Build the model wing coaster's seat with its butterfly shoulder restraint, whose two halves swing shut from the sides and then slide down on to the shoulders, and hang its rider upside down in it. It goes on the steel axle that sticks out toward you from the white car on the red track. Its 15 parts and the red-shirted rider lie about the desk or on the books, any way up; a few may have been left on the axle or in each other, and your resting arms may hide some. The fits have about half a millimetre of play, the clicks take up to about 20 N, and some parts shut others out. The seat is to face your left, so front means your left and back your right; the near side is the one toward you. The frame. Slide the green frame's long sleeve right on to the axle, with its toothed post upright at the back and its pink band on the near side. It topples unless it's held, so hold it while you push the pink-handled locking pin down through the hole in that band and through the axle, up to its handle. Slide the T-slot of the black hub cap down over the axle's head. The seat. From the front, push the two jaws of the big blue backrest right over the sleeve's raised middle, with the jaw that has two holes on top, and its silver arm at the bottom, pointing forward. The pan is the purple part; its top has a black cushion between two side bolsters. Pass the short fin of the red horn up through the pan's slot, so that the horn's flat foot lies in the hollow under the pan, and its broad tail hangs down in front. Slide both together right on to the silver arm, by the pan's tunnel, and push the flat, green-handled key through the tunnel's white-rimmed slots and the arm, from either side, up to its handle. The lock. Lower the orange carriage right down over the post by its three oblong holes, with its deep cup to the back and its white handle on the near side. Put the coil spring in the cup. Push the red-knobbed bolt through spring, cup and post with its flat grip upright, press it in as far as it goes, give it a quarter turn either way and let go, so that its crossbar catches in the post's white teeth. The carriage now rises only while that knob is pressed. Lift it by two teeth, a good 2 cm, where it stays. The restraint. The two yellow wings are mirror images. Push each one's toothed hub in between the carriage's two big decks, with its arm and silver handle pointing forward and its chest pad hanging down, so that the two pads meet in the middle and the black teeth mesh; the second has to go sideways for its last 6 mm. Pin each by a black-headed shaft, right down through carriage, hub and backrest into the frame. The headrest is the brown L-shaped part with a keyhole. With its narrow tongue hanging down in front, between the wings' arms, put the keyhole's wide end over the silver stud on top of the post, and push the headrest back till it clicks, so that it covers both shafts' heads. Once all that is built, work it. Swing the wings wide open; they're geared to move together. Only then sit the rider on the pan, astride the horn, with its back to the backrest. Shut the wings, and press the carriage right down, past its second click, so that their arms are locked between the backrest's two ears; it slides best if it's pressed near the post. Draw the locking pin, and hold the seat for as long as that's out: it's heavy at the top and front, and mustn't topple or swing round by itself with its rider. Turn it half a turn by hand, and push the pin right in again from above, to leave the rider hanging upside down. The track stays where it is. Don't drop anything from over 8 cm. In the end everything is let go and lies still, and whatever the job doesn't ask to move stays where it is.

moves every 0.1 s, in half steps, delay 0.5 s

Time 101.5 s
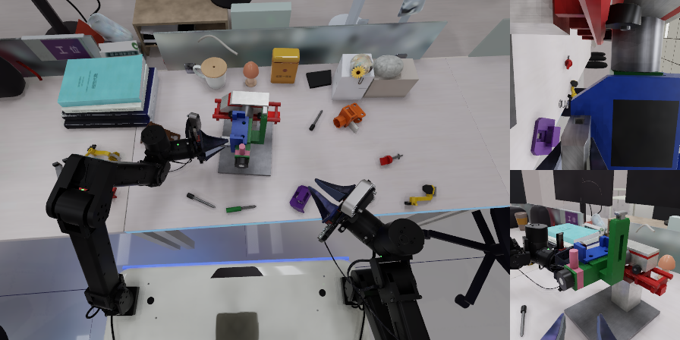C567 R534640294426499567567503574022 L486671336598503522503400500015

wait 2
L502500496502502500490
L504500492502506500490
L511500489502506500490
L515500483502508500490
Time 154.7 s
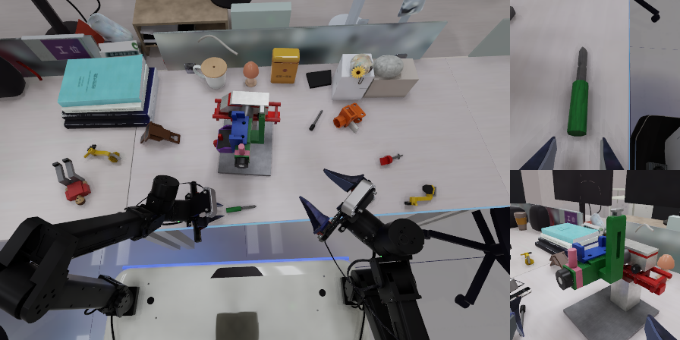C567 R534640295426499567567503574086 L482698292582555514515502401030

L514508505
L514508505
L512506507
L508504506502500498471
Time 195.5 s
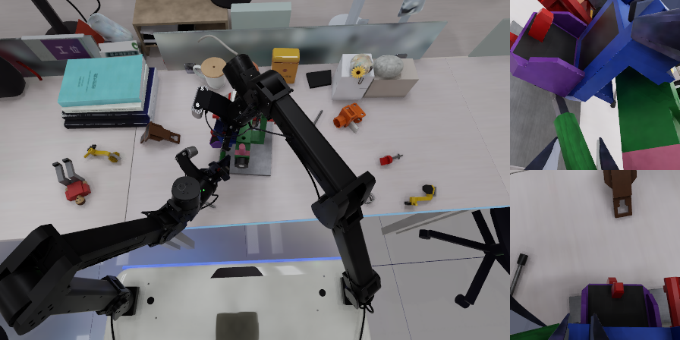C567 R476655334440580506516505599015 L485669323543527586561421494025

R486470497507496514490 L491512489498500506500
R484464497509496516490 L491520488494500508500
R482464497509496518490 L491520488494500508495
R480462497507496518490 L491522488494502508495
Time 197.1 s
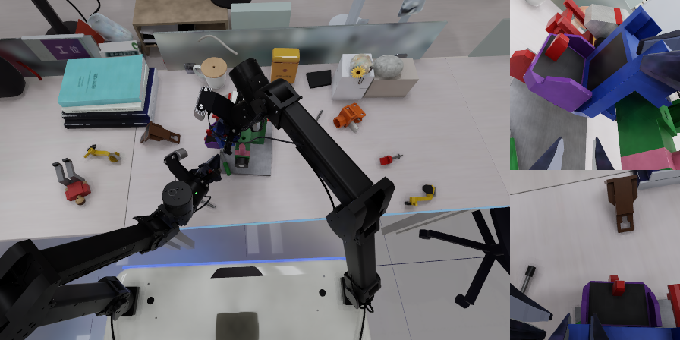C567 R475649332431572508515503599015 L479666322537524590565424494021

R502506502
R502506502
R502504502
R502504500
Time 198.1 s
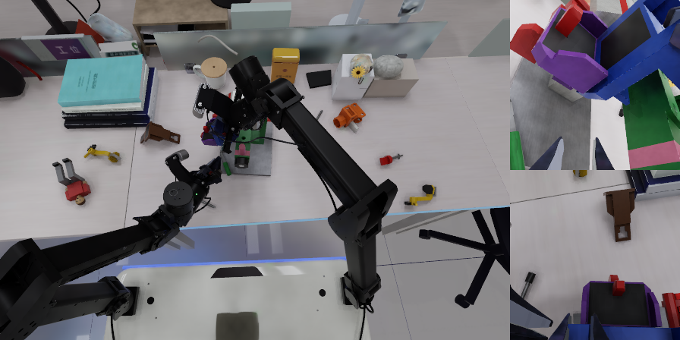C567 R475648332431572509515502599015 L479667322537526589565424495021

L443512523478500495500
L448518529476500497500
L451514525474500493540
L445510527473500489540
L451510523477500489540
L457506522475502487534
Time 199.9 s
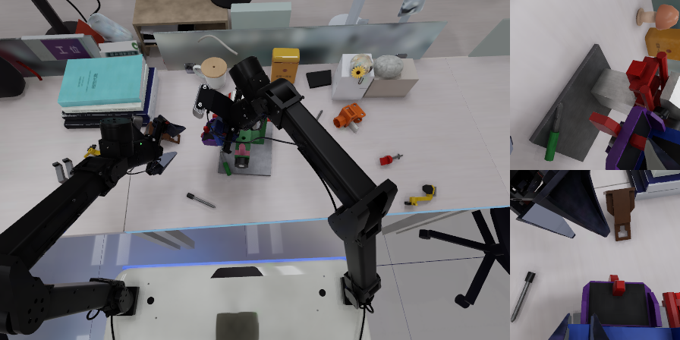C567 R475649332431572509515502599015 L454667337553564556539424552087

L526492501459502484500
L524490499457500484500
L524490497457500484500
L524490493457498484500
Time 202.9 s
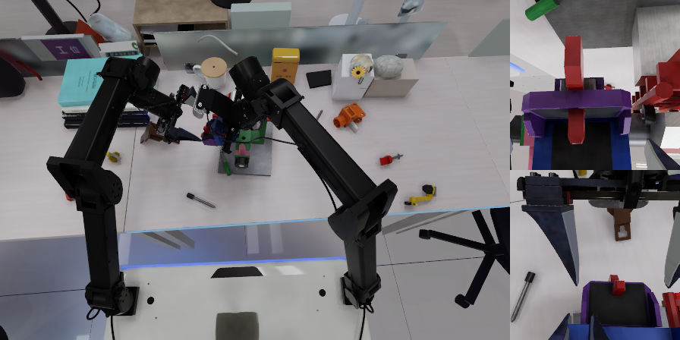C567 R475649332431572509515502599015 L472661342577562487517500599087

L512504499
L512502499
L510500499
L506498500502500500460
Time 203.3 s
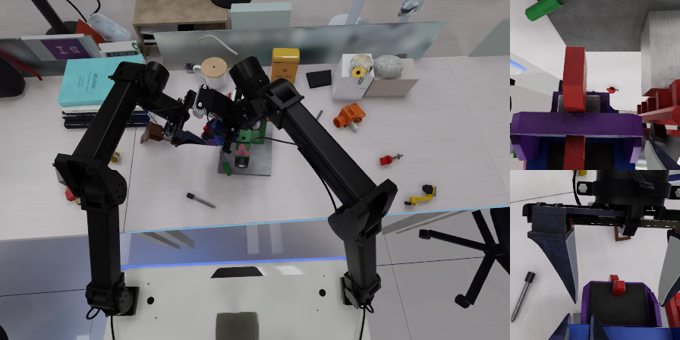C567 R475649332431572509515502599015 L475664341577561485517502599087

L500494502502500500460
L498494502502500500460
L500496500500500500460
L500496500500500498460
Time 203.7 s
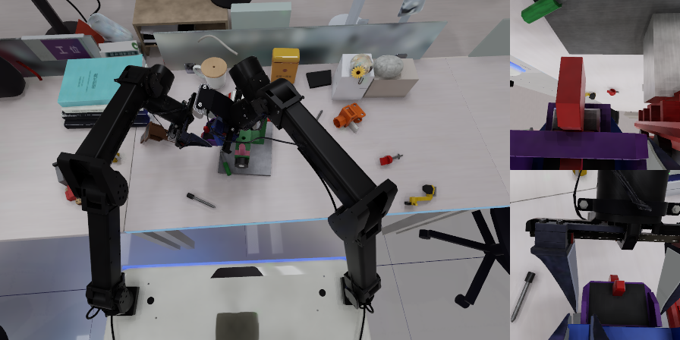C567 R475649332431572509515502599015 L477666341577561485517503598087

hold
hold
hold
hold
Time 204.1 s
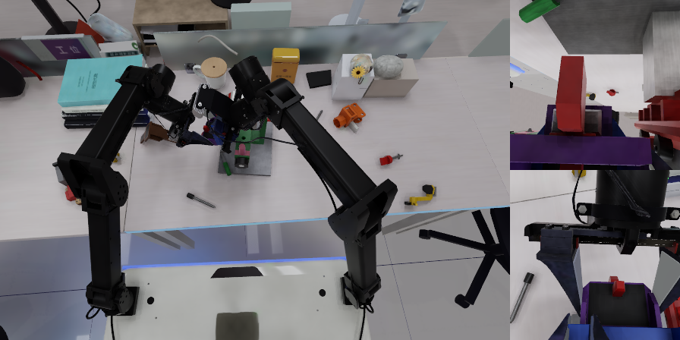C567 R475648332431572509515502599015 L478665341577562485517502599076

hold
R502502500498500500514
R502502500498500500514
R500502500498500500510
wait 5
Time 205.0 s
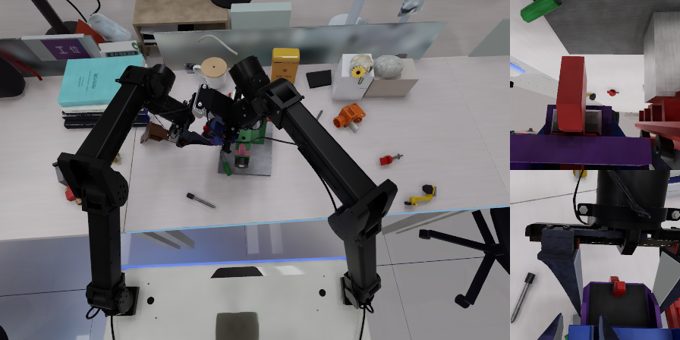C567 R475648332431571509515502599026 L478665341577562485517502598076

hold
hold
hold
hold
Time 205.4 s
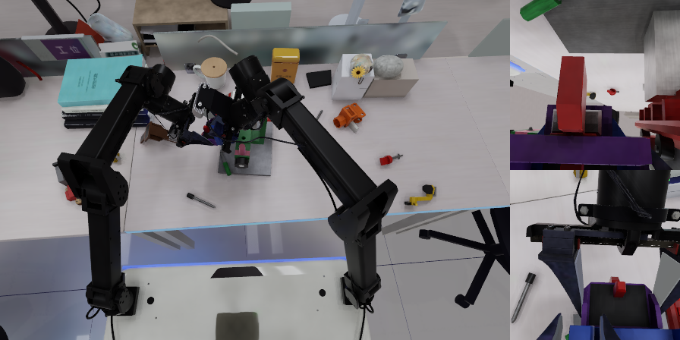C567 R475648332431571509515502599026 L478665341577561485517502598076

R488478503504500508500
R478456507507502518500
R480432509507504524500
R488416505507506526500
R494426504505506520500
R518434501505510516500
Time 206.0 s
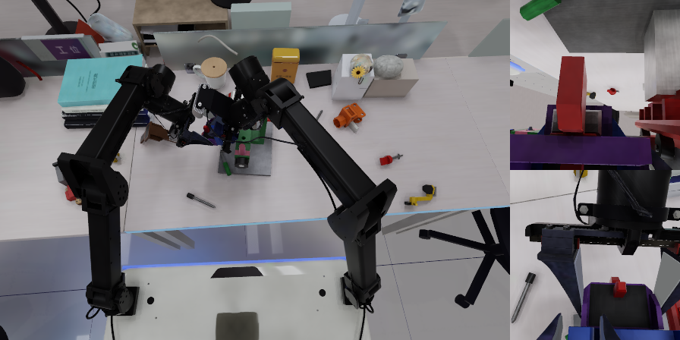C567 R474648332430571509514502599026 L478665341578561485517502598076

R544444496505514514500
R552446499505514514500
R554446495507514516500
R559454489505516516500
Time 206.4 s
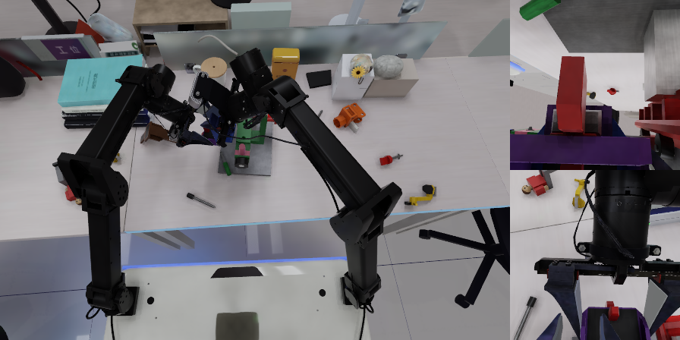C567 R471636333421560513516501599026 L478665341578561485517502598076

R555458487505514514500
R555458483507514514500
R559466479507516516500
R557470479507516514500
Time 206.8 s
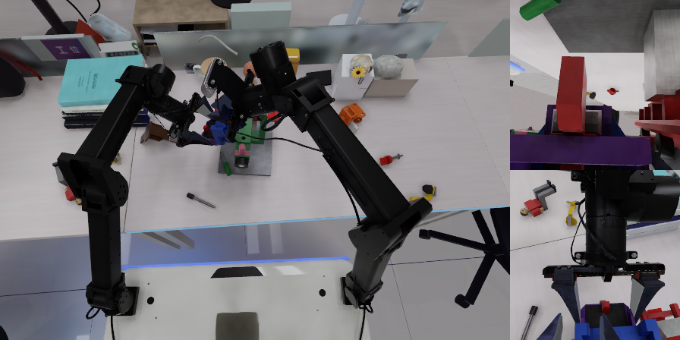C567 R480628332418553521525501597026 L478665341578561485517502598076

R557472475507514516500
R560480469507514516500
R556482471507514514500
R554486469509514514500 L498502498502498504490
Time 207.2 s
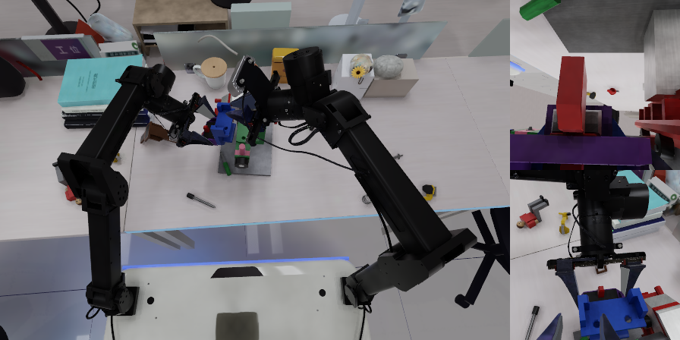C567 R492621328416546530534501594026 L478665341578561485517502598076

R556494463509516516500 L498504496502496506490
R552498465509514514500 L496504496502496508490
R550502465509514514500 L494502498504496508490
R550512461509514514500 L494504496503496510490
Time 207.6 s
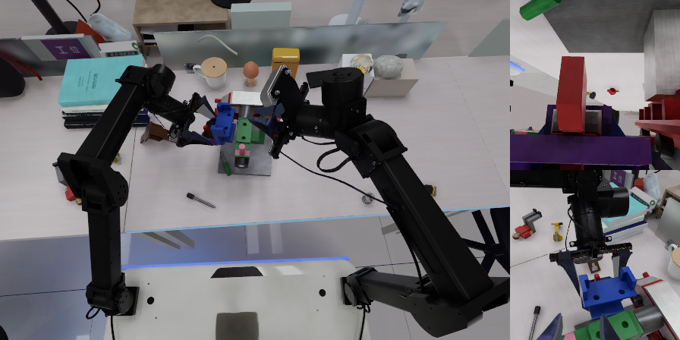C567 R503618322416537539542502591026 L478665341578561485517502598076

R546514462509514514500 L494504498503496510490
R542520462511514515500 L494504498503496510490
R542528462511514515500 L494504496503494512490
R540528466509512514500 L494504498503494512490
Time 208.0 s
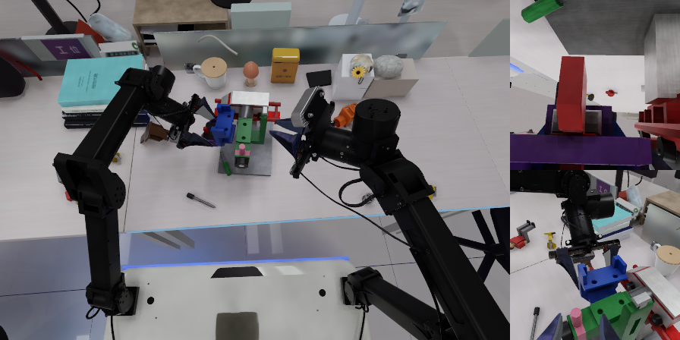C567 R514618314417528548550502586026 L478666340577562487515503599076

R538532468509512514500 L496504498505494510490
R534538470509512512500 L494506498503496510490
R529536473509510511500 L494504500503496510490
R519522485508508508500 L494502502504496508490
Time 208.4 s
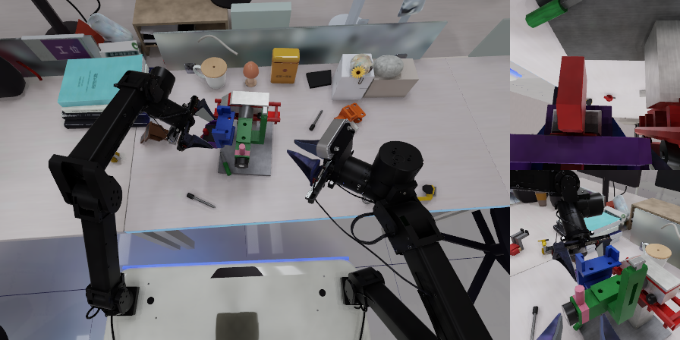C567 R523624305419518556557502582026 L477667339574566489513503599076

R514518491508506508500 L496502502504496508490
R514520493506508506500 L496504502504496508490
R512518493506506504500 L494504500504498508490
R512514497506506504500 L494502502504498506490
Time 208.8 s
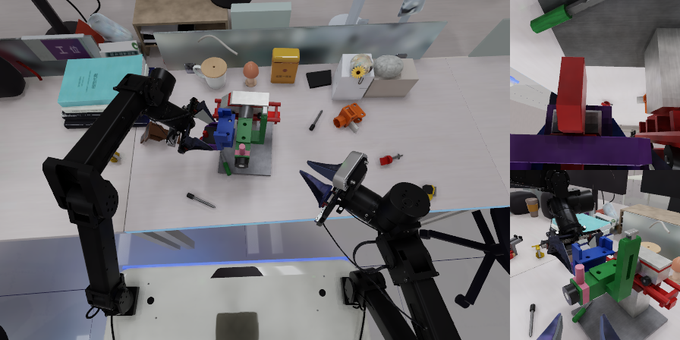C567 R529632298422509562562503578026 L477667338572569491510502599076

R510512499504506504500 L496502500502498506490
R508510498504506504500 L496502500502498506490
R510510501504506504500 L496502500
R510512501504506504500
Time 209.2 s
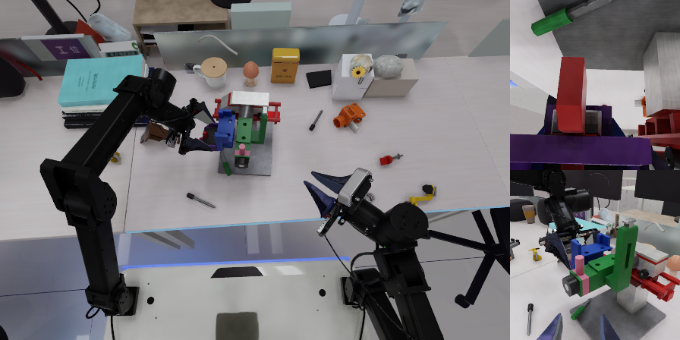C567 R532636296423504564564502577026 L477667337571570492509502600076

R510510499504506502500
R506504502
R504502504
R504500506
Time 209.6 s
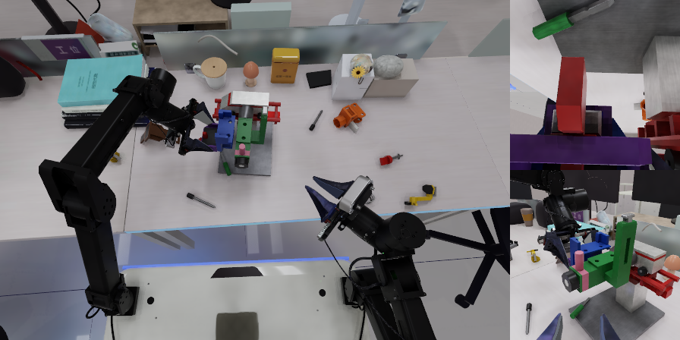C567 R533638294424501565565502576026 L477667337570571493509501600076

R506500506
R506500506
R506500506
R504500504
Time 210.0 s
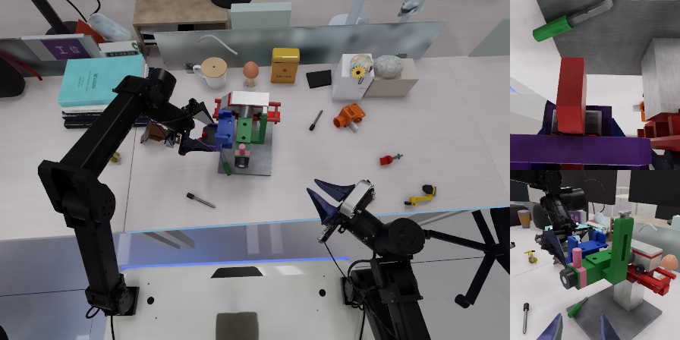C567 R533640294425500566566502575026 L476668337569572494508501600076

hold
hold
hold
hold
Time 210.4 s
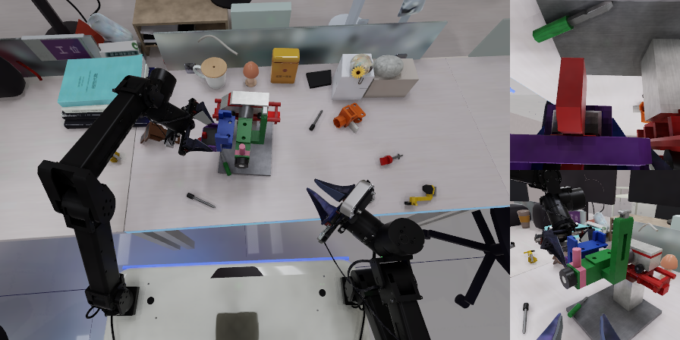C567 R534640294425500566566502575026 L476668337569572494508501600076

L500500500502498498490
L502500500
L506498502
L510500501
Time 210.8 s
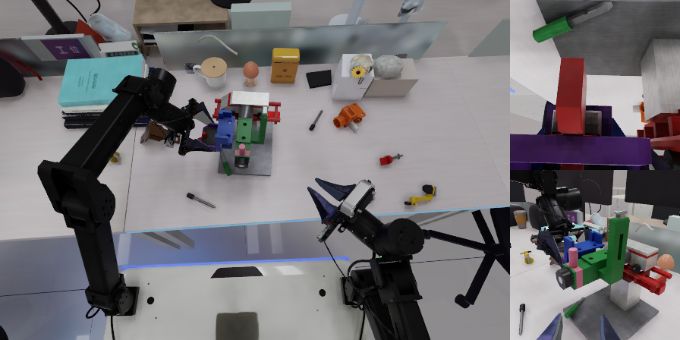C567 R534640294426499567567502574026 L476668337569572494508501600076

L512500501
L512500501
L510500501
L510502501
L510502501
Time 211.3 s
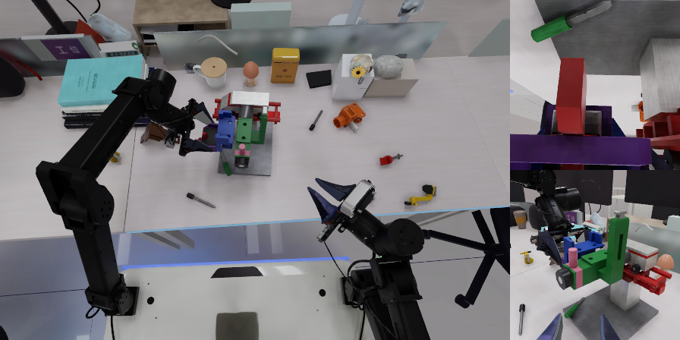C567 R534640294426499567567502574026 L477668337569572495507500600076

L510502503
L510502501
L510504501
L512502503
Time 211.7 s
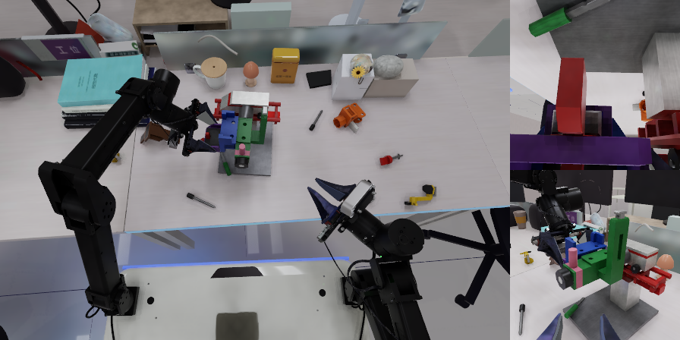C567 R534640294426499567567502574026 L479667337569572495508500600076

L512502501
L516502501500500496490
L518502501
L520502501
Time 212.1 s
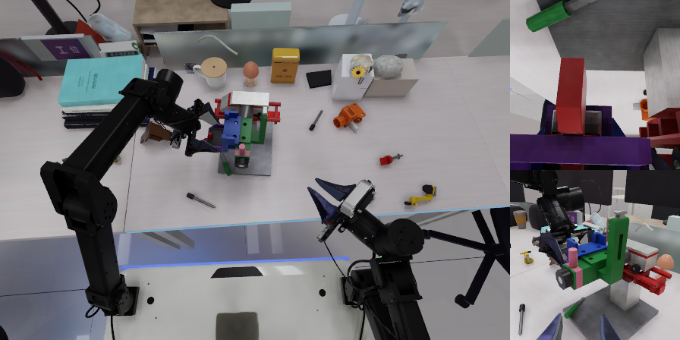C567 R534640294426499567567502574026 L481667337569572495507500600076

L516502499
L518502499
L520500501
L520502499
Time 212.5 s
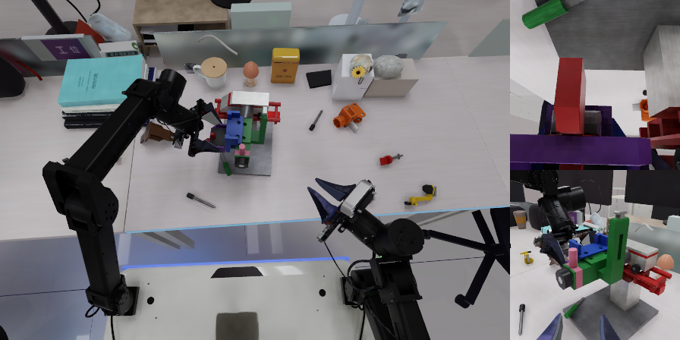C567 R534640294426499567567502574026 L483668337569573496507500600076

L518502501
L512500501
L508500500
L506500500
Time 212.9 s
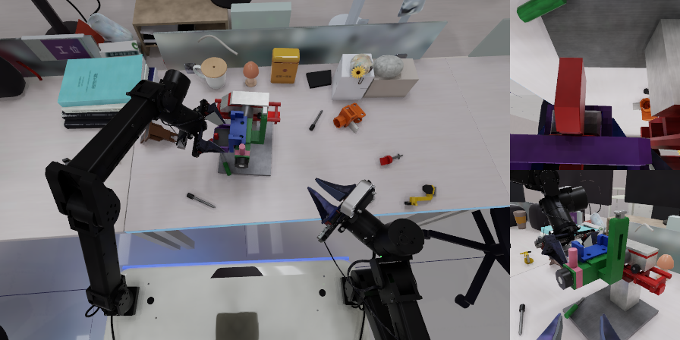C567 R534640294426499567567502574026 L485668337569572496507500600076

L506500500
L506500500
L506500500
L506500500
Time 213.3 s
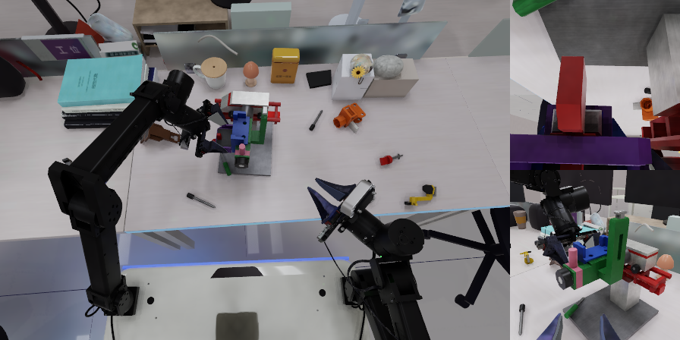C567 R534640294426499567567502574026 L486668337569573496507500600076

L504500500
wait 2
L508496496
L514492493
L521490489500504496490
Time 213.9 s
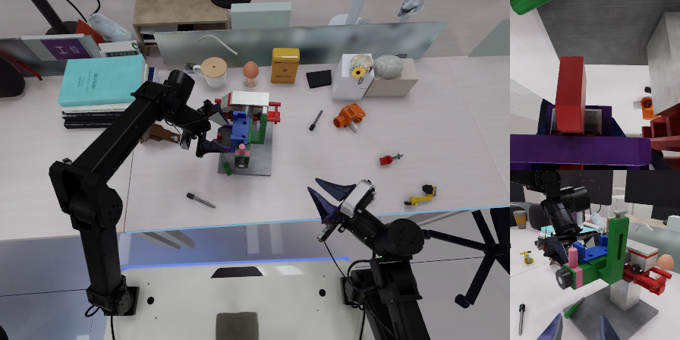C567 R534640294426499567567502574026 L487668337569572496507500600076

L527488487500506492490
L527488487500506492490
L527488487500506492490
L527488487500506492490
L518490491500504494490
L514492493500502496490
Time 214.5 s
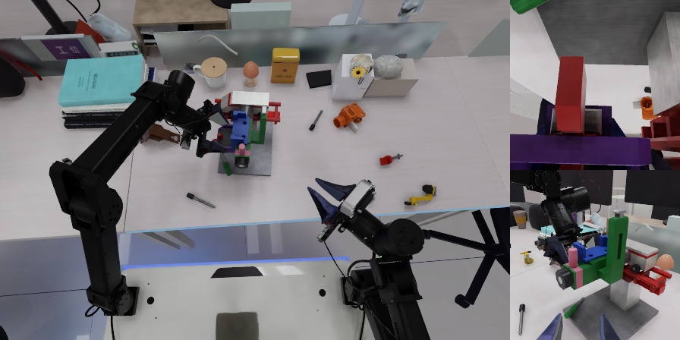C567 R534640294426499567567502574026 L487668337569572496506500600076

L510494495
L506496496500500500490
L500498498
L496500500500498502490
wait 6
L498500500500500502514
L498500500500500502512
L498500500500500502509
L492506502
L490510503
L492510504
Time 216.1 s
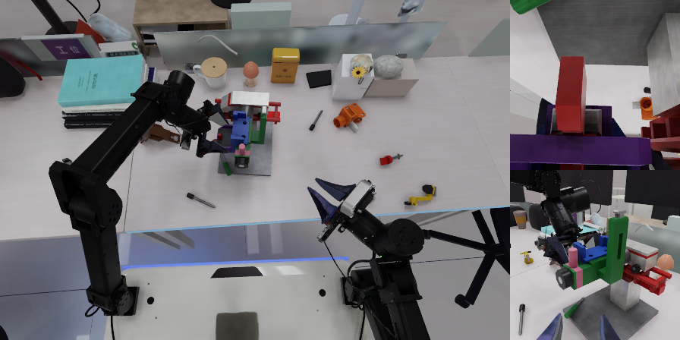C567 R534640294426499567567502574026 L487668337569572496506500600077

L494506502
L496506500
L498506500
L500504500
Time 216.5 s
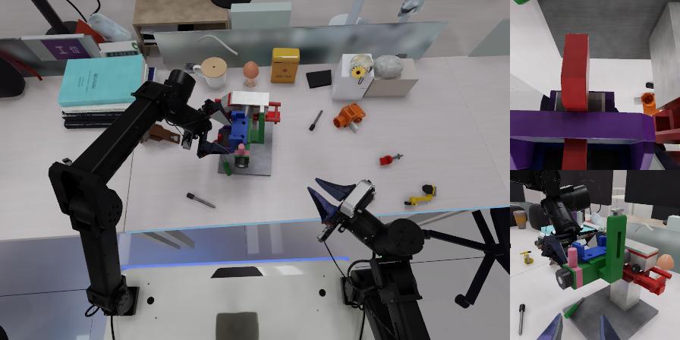C567 R534640294426499567567502574026 L488667336570571495507500600086

hold
hold
hold
R511486525500510500536 L480482503
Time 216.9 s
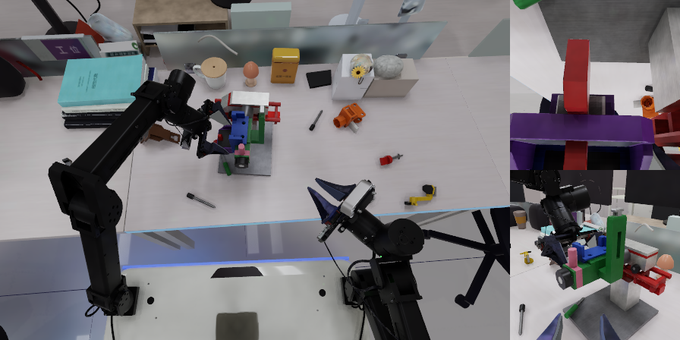C567 R534640294426499567567502574026 L487667336569572496506500600086

R520472549502522500536 L460460504
R525462563504528500522 L452450504506502498500
R527460567506530498500 L456452500510506497500
R525466561506526498500 L466454496512508497500
R525468561506526500500 L480456495520510495500
R525466565506526498500 L490466493524512493500
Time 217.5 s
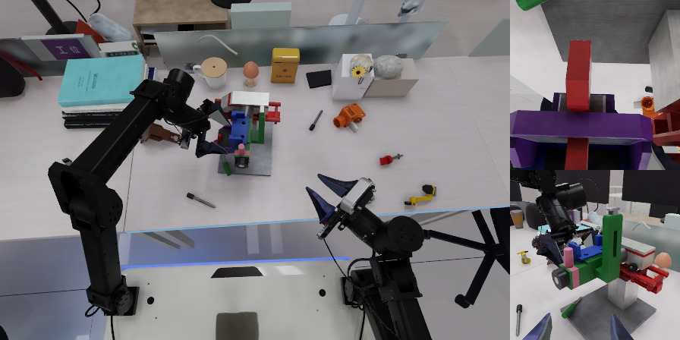C567 R536639299431500572572503569058 L484664337569573496506500600086

R526464569508528498500 L496470498526512493500
R518474541506518498500 L500480500518508495500
R518478541506518500500 L500480500520508495500
R521478557506522498500 L496476498524510495500
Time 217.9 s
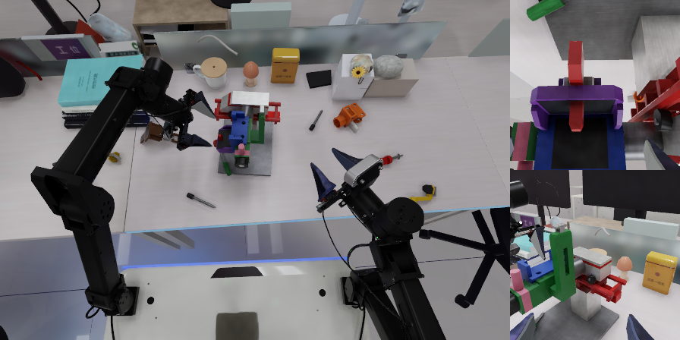C567 R541634312445500583583502555062 L476658338569573499508493599086

R529478568506528498500 L494472500530512496500
R529476568506530498500 L494472498532512496500
R528478570506530500500 L496472498532514496500
R527482563506528500500 L496474498530512496500
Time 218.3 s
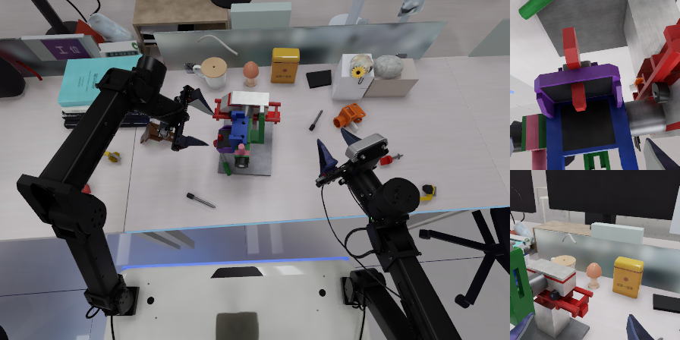C567 R545630324459499591591501541062 L475655337570571504515480597086

R527488563506528498500 L496474498530512496500
R529492566506530498500 L494472496532512498500
R525494557506528498500 L496474496530512498500
R525498555506530500500 L494474496532512498500
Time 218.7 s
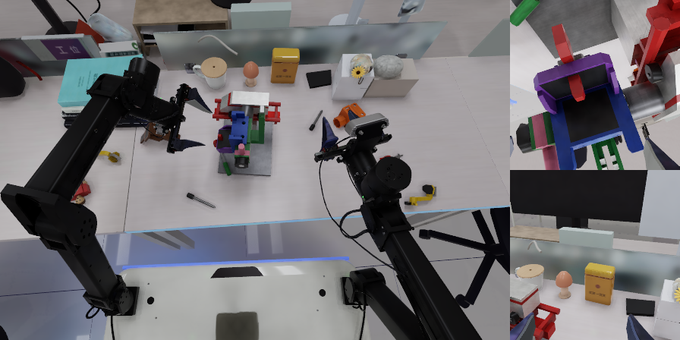C567 R550628336475499597597500525062 L474652336571569511520465591086

R527502561506532500500 L492474496534514498500
R523502551504528500500 L494476496530512498500
R524510547504528498500 L496476494532512498500
R523516553506532498500 L494476492536512500500
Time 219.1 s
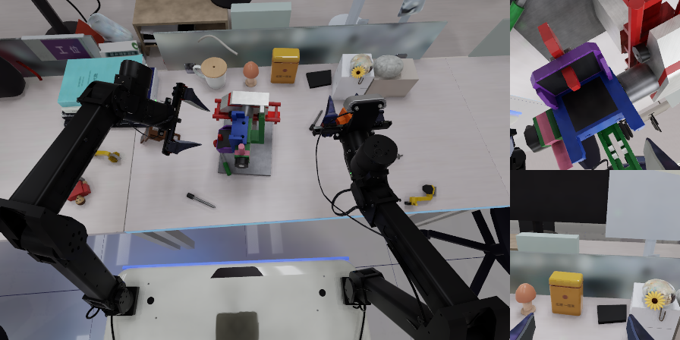C567 R556629349494498600600499506062 L472649335572567517526450583086

R520518541504526500500 L496476496532510500500
R518522537504528500500 L494474496534512500500
R520528541504532500500 L492476492536512502500
R516528531502526500500 L494478492530510502500
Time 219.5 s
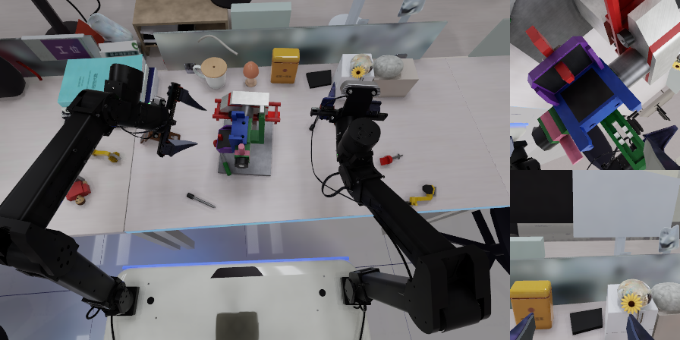C567 R560632360513497599599499487062 L471647333574563524531437571086

R517534525502528500500 L496476492532510502500
R517538529504532500500 L495480490536512502500
R511538523502526500500 L494480494530510502500
R511544515502526500500 L494478494532510502500
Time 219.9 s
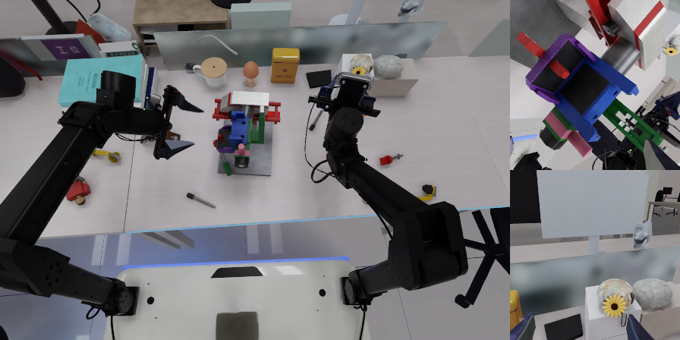C567 R565641369534497594594499466062 L469644331575559531537425555086

R511548513504530502500 L495480490534510504500
R509552511500526500500 L494478492532510504500
R510552503500526500500 L494480492532510504500
R510556499502528502500 L495482490534510504500
